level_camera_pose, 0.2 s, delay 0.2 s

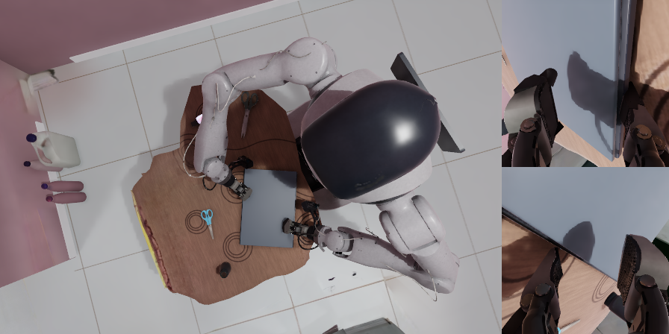R -26 1358 -28, 53 73 -44, 61 -68 -41, 51. L 165 1367 -167, -67 73 15, 72 68 -13, 52. Camera 1398, 0 100 6, 100 0 0
R493839243553573456561432459051 L541842208433573515572568487052

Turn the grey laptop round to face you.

R495839243559572464562431464050 L541842208432573510572569489052
